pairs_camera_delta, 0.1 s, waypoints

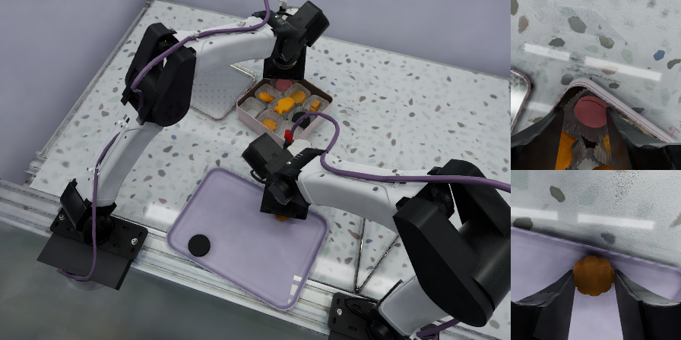R 62 85 740, 8 12 99, 98 18 -10, 39. L 69 -245 868, 5 -21 98, 100 8 -3, 47. Camera 718, 0 -45 -89

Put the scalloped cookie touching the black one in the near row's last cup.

R: position x=-1 y=-8 z=-14 rotation rx=-0.6 ry=-0.5 rz=-0.4 grip=-39 | L: position x=-2 y=-8 z=-23 rotation rx=-0.8 ry=+0.1 rz=+1.3 grip=-1
